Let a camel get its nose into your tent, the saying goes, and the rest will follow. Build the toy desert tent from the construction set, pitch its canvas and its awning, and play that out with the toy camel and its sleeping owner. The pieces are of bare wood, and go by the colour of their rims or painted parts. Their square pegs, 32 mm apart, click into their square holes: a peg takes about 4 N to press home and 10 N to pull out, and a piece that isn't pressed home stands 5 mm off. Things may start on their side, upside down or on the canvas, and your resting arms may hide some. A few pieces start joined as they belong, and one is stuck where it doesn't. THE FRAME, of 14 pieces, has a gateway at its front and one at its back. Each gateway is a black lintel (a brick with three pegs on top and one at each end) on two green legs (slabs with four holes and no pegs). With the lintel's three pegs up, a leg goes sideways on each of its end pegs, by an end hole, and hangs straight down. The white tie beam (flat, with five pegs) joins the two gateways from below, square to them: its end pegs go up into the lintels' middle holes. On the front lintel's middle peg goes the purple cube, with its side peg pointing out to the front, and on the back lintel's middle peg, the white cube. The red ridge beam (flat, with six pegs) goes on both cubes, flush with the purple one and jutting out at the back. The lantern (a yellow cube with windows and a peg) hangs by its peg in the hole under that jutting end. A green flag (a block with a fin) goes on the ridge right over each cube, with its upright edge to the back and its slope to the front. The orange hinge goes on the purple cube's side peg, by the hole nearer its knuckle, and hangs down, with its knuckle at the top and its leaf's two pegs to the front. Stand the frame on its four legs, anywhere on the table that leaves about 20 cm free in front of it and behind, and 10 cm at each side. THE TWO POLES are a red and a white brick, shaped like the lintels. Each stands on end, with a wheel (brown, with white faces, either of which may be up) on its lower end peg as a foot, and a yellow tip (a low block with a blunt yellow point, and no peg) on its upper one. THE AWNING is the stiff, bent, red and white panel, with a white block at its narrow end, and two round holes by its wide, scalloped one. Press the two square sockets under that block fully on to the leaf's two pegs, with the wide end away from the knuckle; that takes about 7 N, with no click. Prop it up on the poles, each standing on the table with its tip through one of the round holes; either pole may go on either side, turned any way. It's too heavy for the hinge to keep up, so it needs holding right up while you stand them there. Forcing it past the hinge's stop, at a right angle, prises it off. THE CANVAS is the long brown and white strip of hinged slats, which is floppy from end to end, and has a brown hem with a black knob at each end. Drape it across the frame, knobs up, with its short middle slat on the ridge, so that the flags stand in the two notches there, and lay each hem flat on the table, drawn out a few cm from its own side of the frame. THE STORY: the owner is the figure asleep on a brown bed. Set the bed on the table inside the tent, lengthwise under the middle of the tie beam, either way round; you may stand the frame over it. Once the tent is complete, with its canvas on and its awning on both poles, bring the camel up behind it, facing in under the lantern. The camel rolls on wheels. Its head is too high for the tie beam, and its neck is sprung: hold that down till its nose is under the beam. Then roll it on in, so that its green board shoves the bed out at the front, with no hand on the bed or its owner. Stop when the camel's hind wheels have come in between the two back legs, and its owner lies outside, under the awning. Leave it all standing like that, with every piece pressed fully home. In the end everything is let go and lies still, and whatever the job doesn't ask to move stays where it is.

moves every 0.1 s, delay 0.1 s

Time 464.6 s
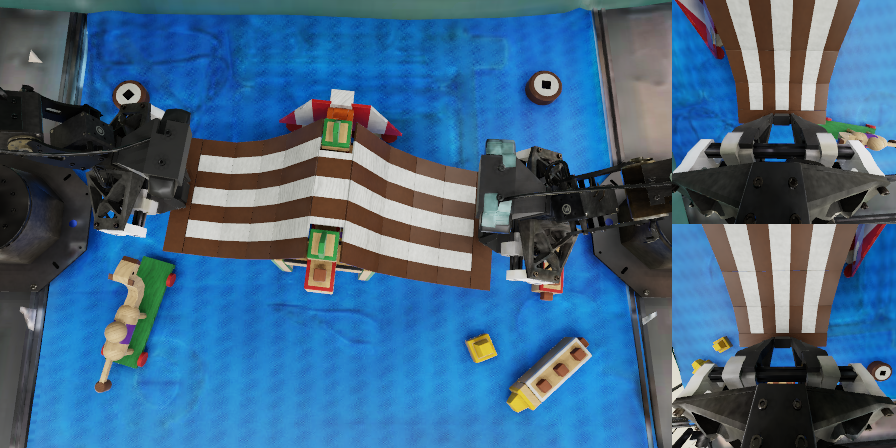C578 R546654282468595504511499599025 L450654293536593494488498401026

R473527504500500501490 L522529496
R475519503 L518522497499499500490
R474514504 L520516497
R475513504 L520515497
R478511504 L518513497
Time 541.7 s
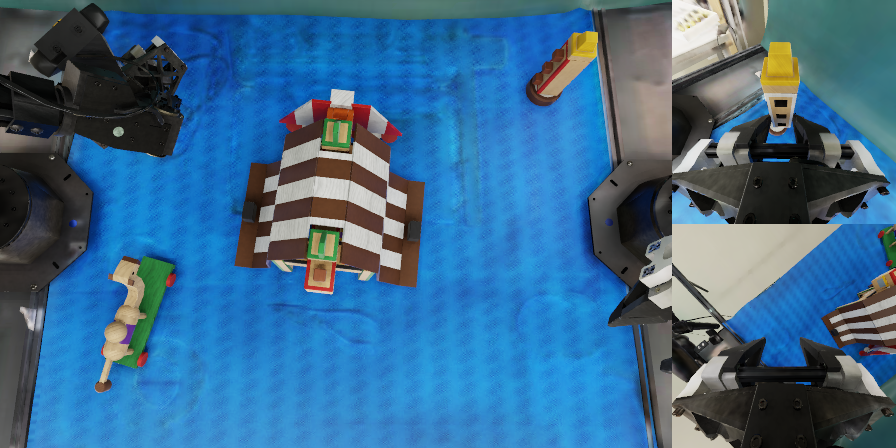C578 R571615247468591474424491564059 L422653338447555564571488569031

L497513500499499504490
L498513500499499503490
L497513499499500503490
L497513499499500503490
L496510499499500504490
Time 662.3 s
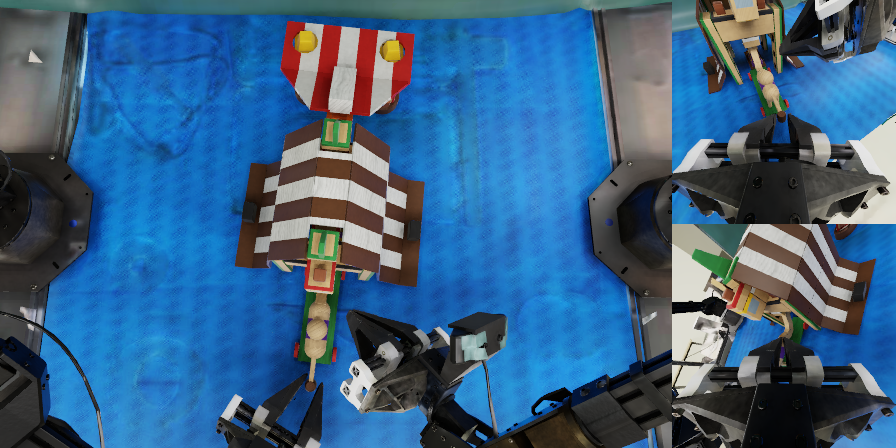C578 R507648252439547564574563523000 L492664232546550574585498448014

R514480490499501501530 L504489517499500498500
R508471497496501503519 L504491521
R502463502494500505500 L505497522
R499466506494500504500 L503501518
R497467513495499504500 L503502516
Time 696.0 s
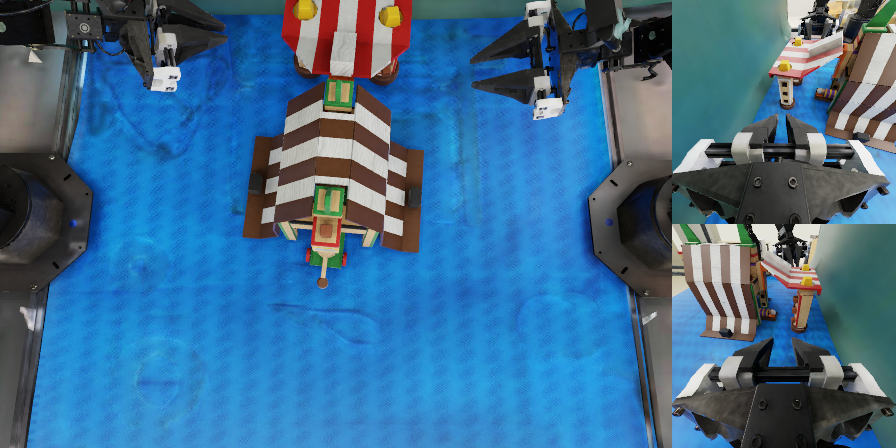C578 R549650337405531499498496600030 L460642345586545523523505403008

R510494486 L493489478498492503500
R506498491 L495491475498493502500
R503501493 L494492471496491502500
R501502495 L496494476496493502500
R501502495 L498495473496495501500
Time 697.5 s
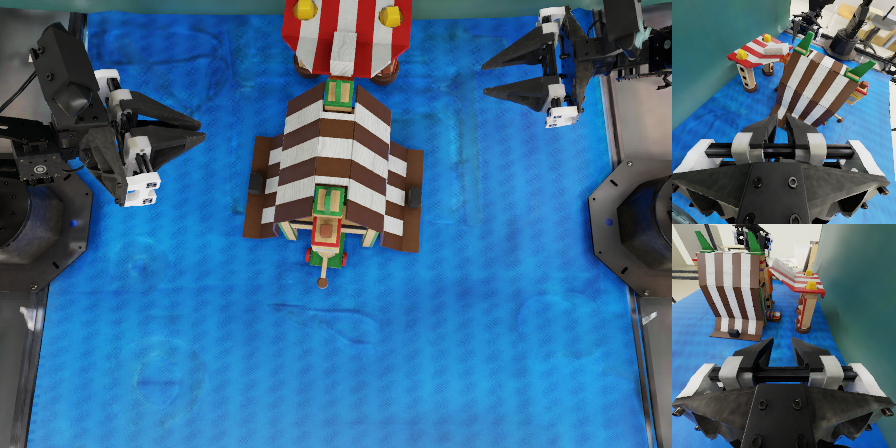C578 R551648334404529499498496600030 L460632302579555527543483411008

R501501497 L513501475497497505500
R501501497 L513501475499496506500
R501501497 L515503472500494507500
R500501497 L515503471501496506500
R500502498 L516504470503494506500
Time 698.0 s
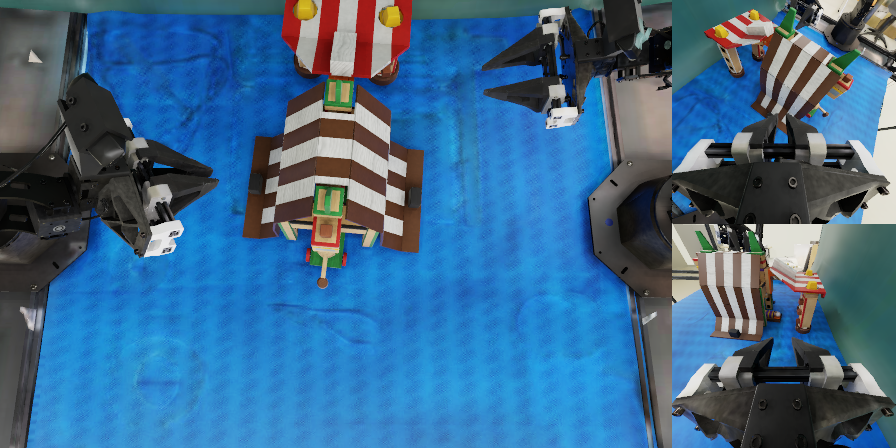C578 R551648334404529499498497600030 L464634289572563529549482415008

L519505468504491506500
L517506469505492506500
L518507469506491504500
L519510469508488503500
L518508473508490502500
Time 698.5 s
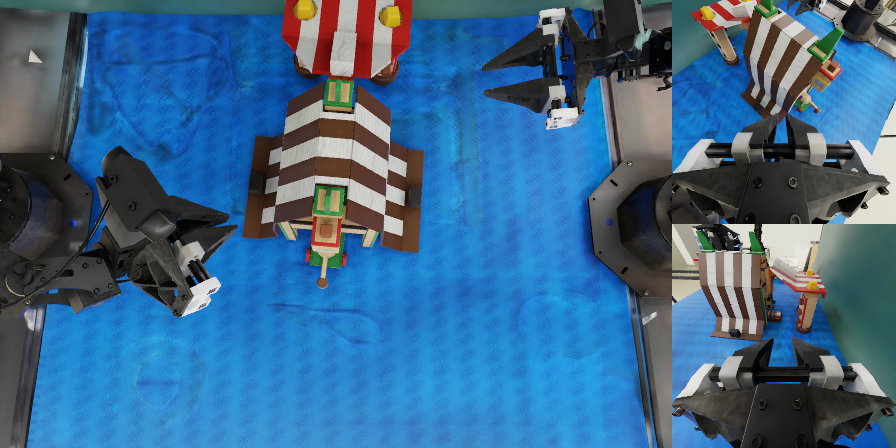C578 R551648334404529499498496600030 L470638277562567542563490423008

L519510471508489501500
L521512471509487499500
L518510476508489499500
L518511475507490498500
L521514475508487497500
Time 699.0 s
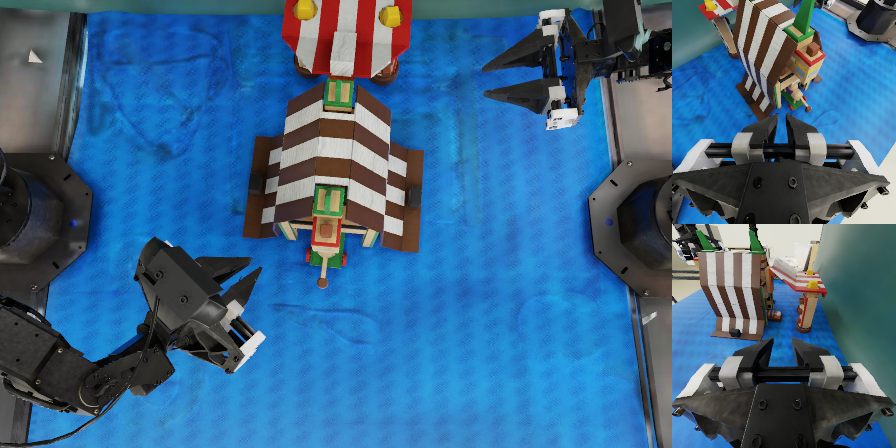C578 R551648334404529499498497600030 L476643266553563557575498433008

L516510481506491497500
L517511481506492496500
L520514480506490495500
L523518479506489495500
L523520479505490495500
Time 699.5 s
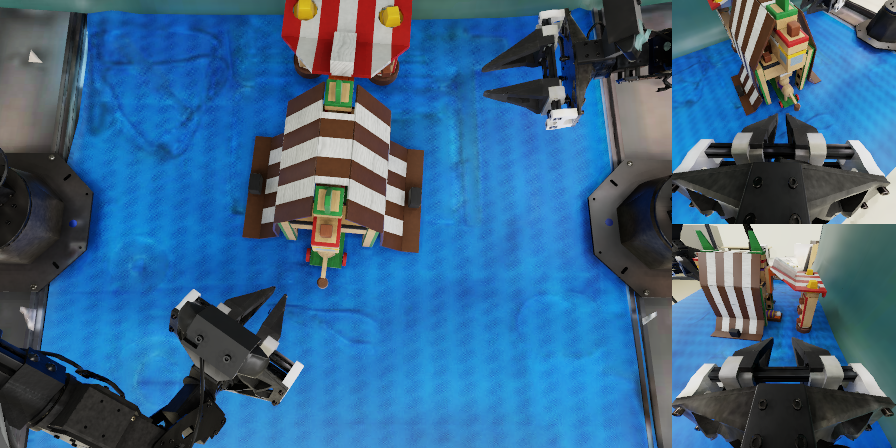C578 R551648334404529499498497600030 L483651258545557569584499446008

L523521483505491495500
R500502500 L521520487504493496500
L516514492503495497500
R500502499499500500500 L512511499503497498500
L511509504502497498500
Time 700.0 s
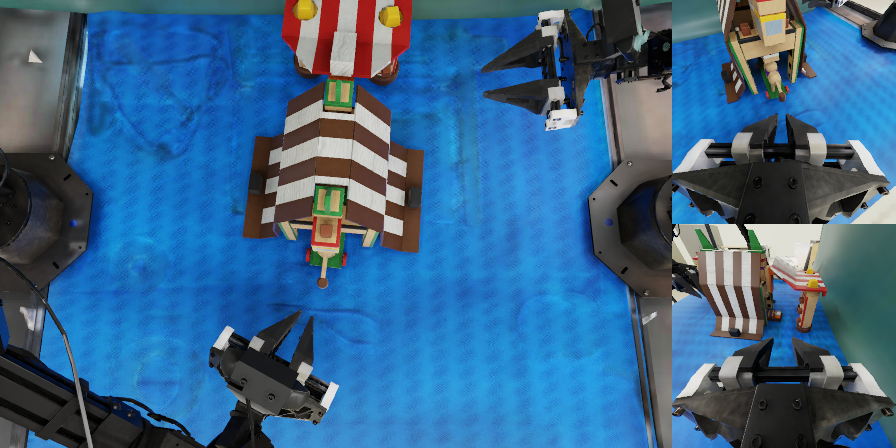C578 R551649334404529499498497600030 L490660252541553574588498453008

R500502499 L511509507502497498500
L510506506502498498500
L508503507502499498500
L507501507502499497500
L505501509502499498500
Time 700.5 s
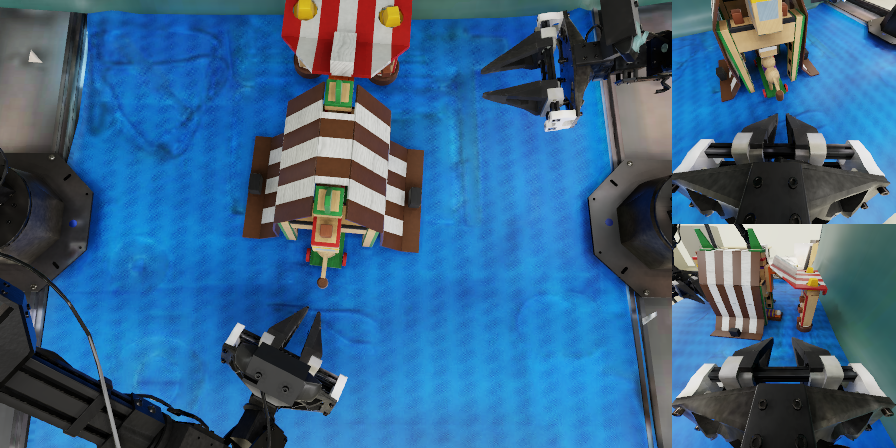C578 R551649334404529499498498600030 L492663254539553575589498455008

L505502510
L504503511
L502502511
L501501508
L501500505
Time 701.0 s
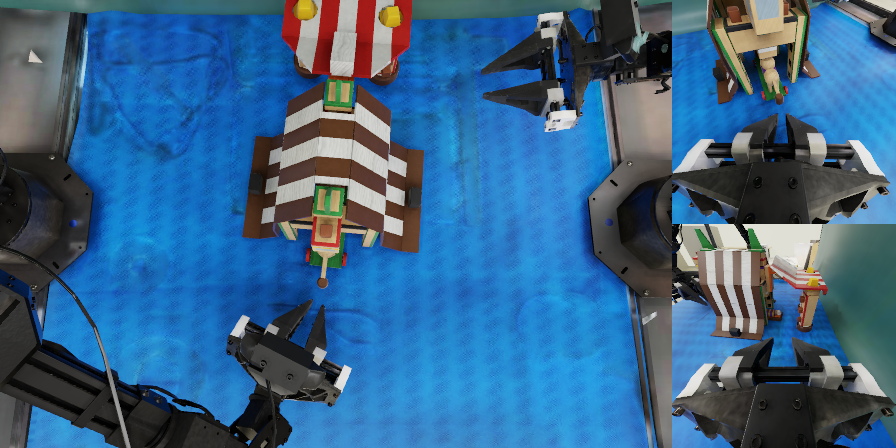C578 R551649333404529499498498600030 L493664257539553575589498455008

L502499504
L502499504
L502499504
L502499504
L502499504
L501499503
L501499503
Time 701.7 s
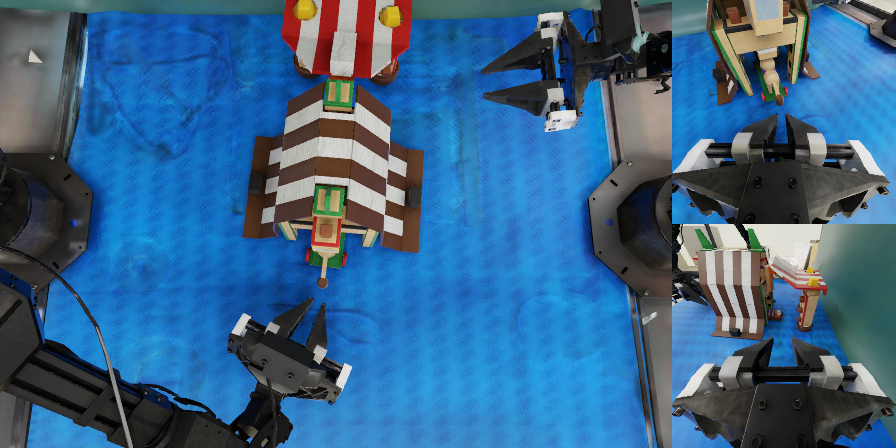C578 R551649333404529499498498600030 L493664258539551576589498455008

L500499501
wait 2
L501500504
L501500508
L501500510
L502499510
L502498509
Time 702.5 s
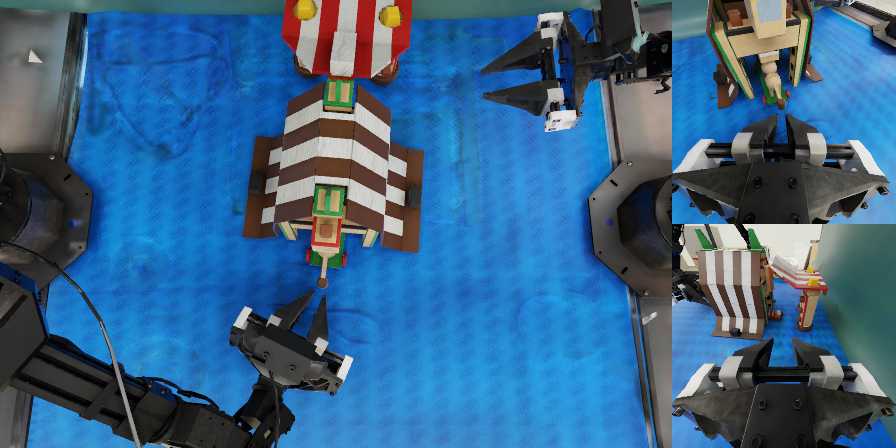C578 R551649333404529499498498600030 L494665261539551577590499456008

L502496508
L502495508499499499500
L503494508
L503493505
L502493505
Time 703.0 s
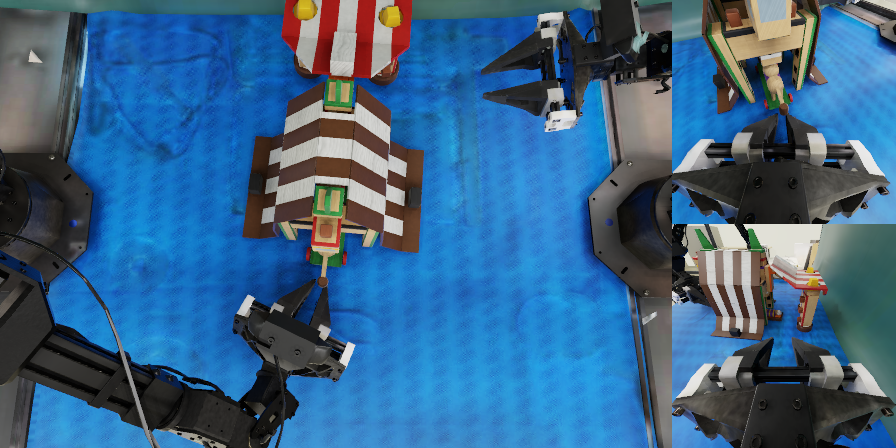C578 R551649333404529499498498600030 L494666264538551578590500457008

L502493506
L503493505
L502493504
L502492501
L501493500
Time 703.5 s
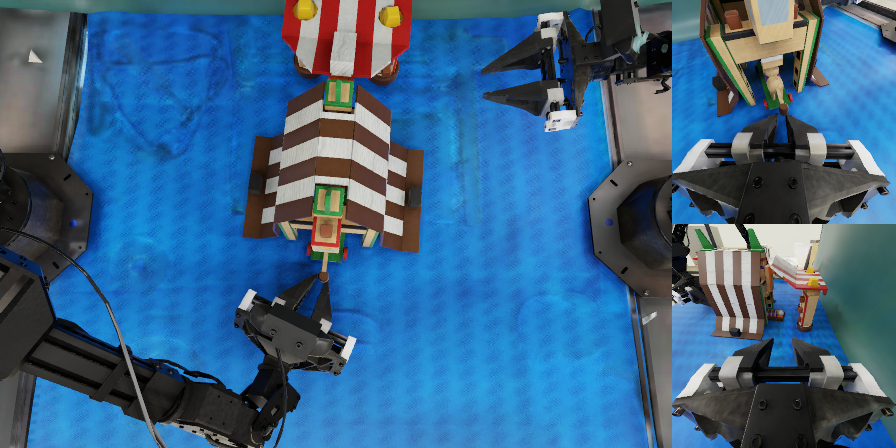C578 R551649333404529499498498600030 L494666266538551578590500457008

L501493500
L501493501
L502492500
L502493500
L501495500
L501495500
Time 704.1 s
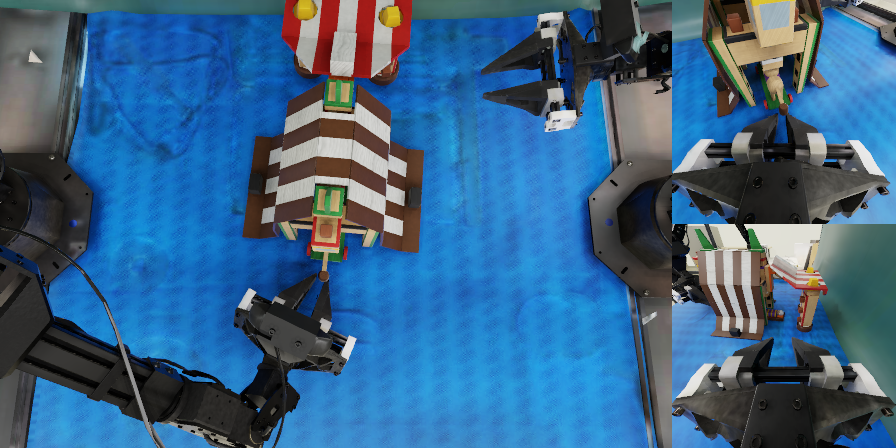C578 R551649333404529499498498600030 L494665266538551577590499457008

L501495500
L501495500
L501495500
L501495500
L501496500
L501496500
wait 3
L501499504
L501499507
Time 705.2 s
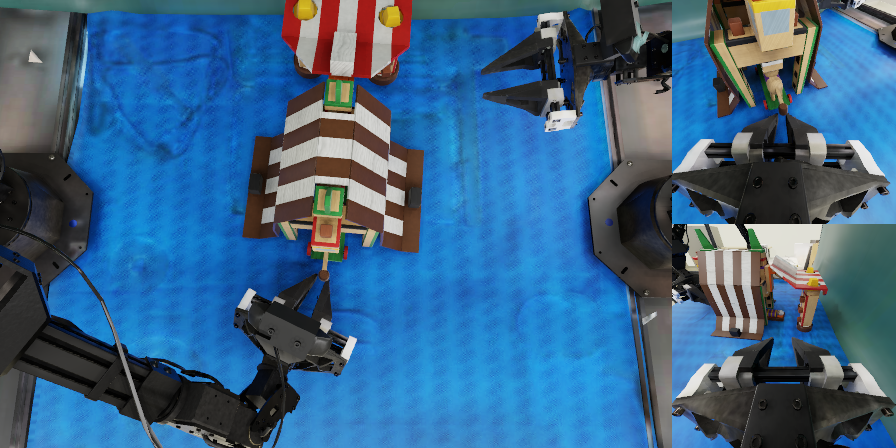C578 R551649333404529499498498600030 L495664266538551577590498457008

L502496510500500499500
L503492509499500498500
L503493510
L502497509
L502501511
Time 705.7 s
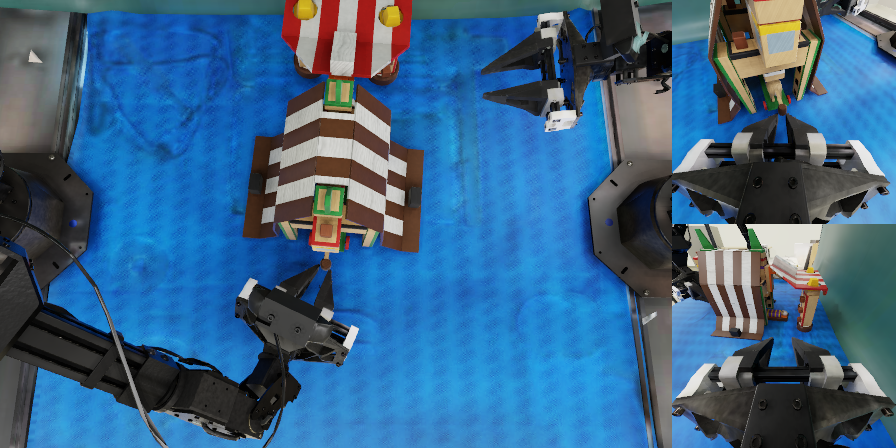C578 R551649333404529499498498600030 L496662270539551577590496457008

L501503510
L500503507
L500504507501500501500
L500505506
L500505506
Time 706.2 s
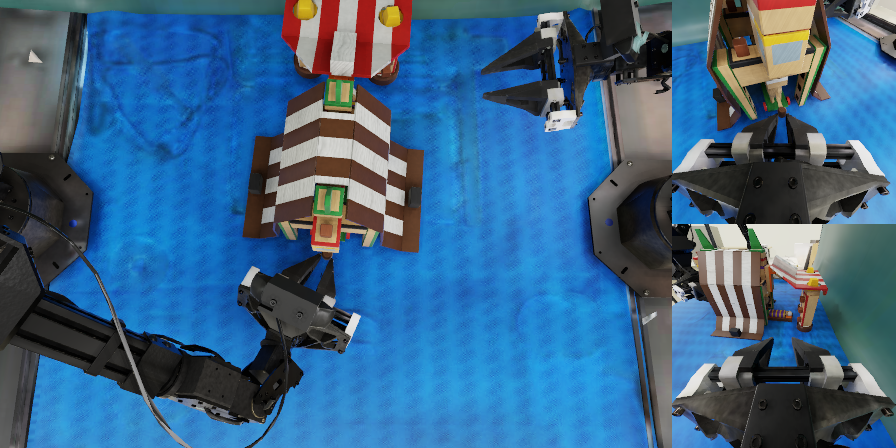C578 R551649333404529499498498600030 L496663273539551577590496457008

L499505506
L500504506
L500503504
L500502503
L499502502
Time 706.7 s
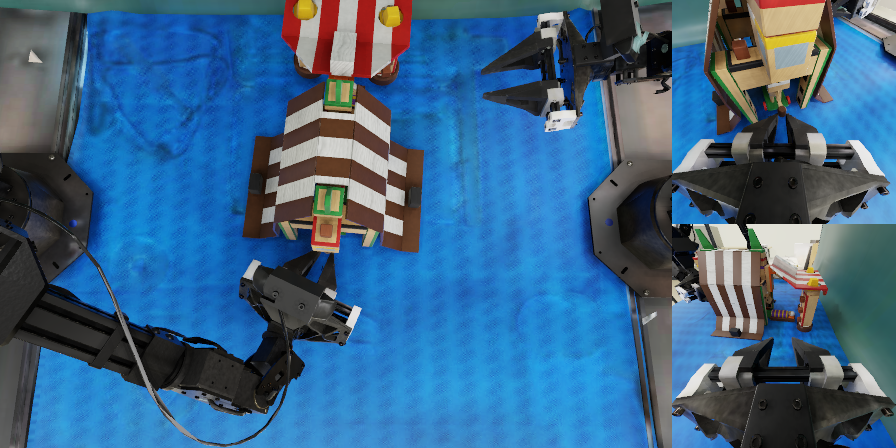C578 R551649333404529499498498600030 L496663275539550577590497457008

L499502500
hold
L499502500
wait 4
L499501494
L497501488
L493499476500500500522
L492497464500500500522
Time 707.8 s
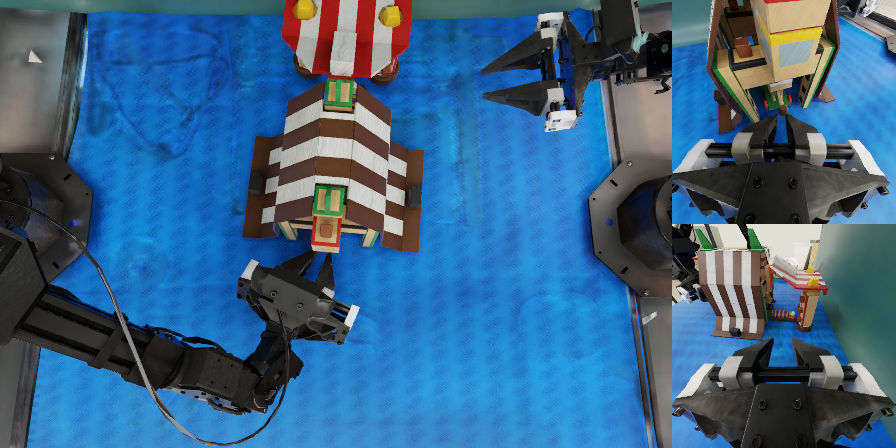C578 R551649333404529499498498600030 L495663274538551578591497458017

L491489454500501500513
L490482452
L490481455
L491481459
L493484467
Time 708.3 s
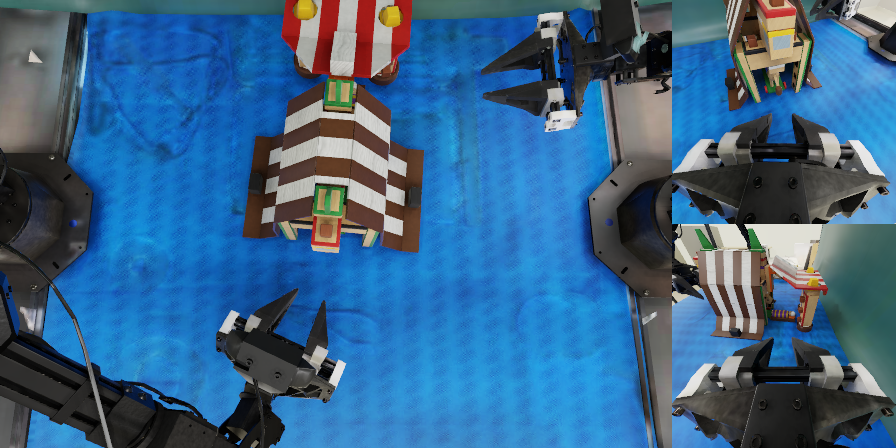C578 R551649333404529499498498600030 L490656256538550578590497457030

L494487473
L497493482
L500498489
L501501494
L501502495
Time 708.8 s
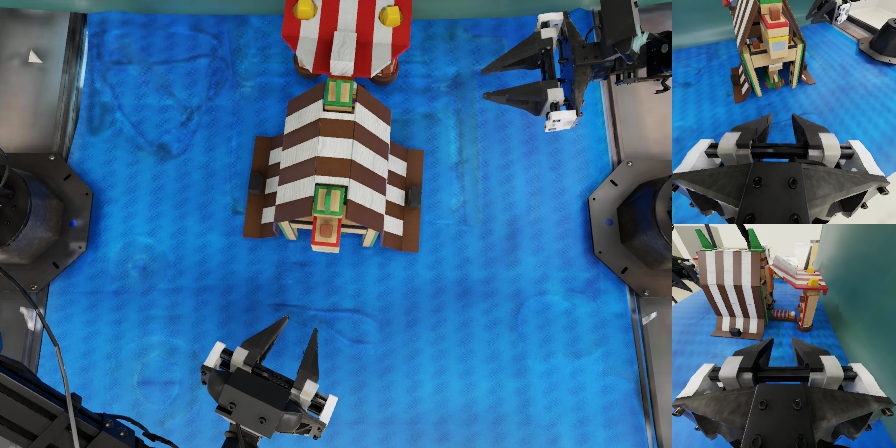C578 R551649333404529499498498600030 L489652250538550578590497457030

L501502496
L501502495
L501502495
L501502496
L501502495
L501502494
L501502495
L502502495
L502503495
L501502496
L500502497
L500502497
L500501497
L500502497
L500501497
L500501497
L500501497
L500502498
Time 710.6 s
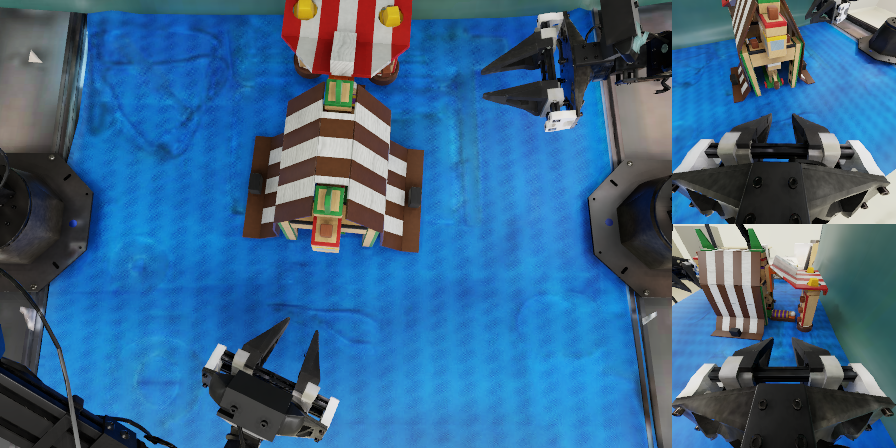C578 R551649333404529498498498600030 L489652249538550577590497457030

L500502498
hold
hold
hold
hold
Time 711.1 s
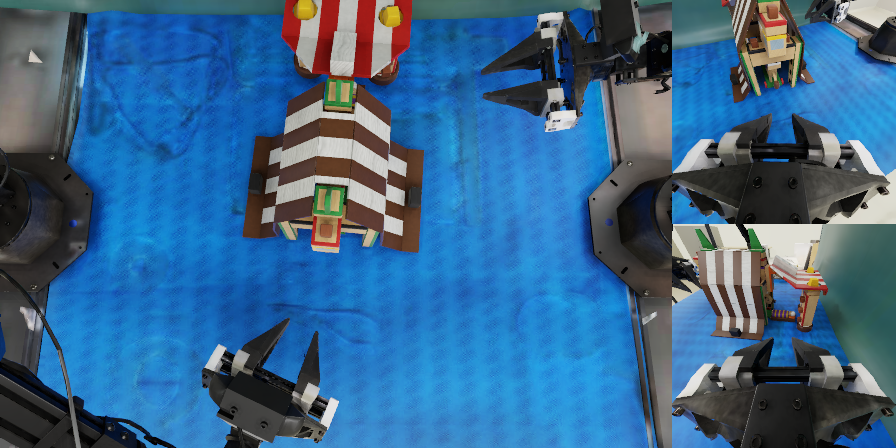C578 R551649333404529498498498600030 L489652249538550577590497457030

hold
hold
hold
hold
hold
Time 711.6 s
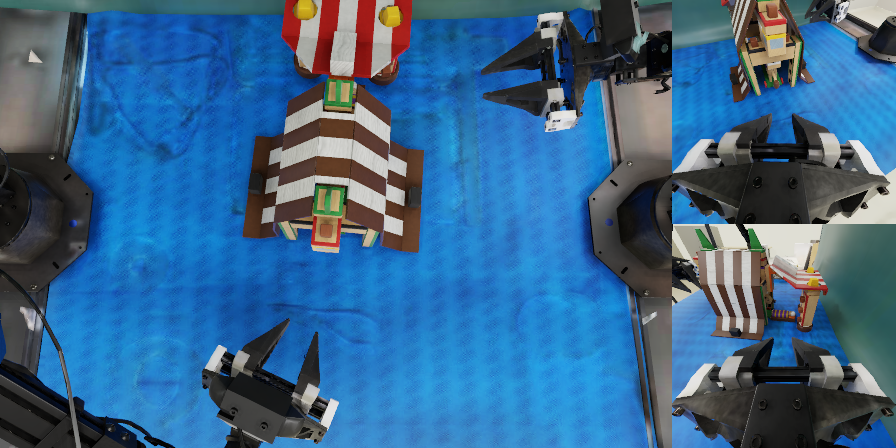C578 R551649333404529498498498600030 L489653249538550577590497457030

done
